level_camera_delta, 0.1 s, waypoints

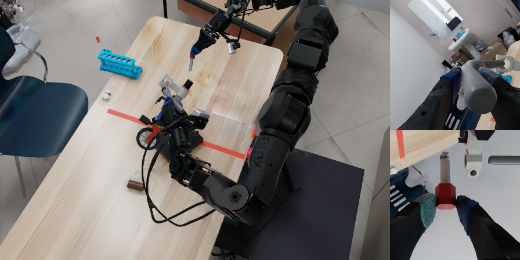R -5 948 926, -66 58 -48, -3 -66 -75, 19. L -64 885 690, -19 -16 97, 65 72 25, 15. Camera 1240, 0 83 56, 100 0 0

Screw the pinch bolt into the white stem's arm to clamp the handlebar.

R500499500501500501481 L497505505500500500485
